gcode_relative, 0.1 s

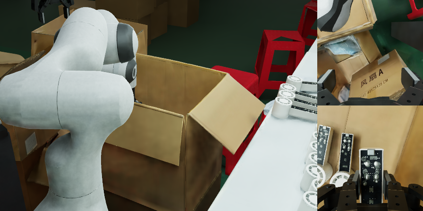R 542 208 -125, 1 3 -100, -53 85 2, 26. L 325 302 318, -1 1 -100, -100 0 1, 85. Camera -314 -893 688, 60 64 -48, 73 -69 0

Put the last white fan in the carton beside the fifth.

T1 G91 G1 X1.1 Y0.9 Z-4.5 A0.0 B0.0 C0.0 S0.2
T2 G91 G1 X0.0 Y0.0 Z0.0 A0.0 B0.0 C0.0 S85.0
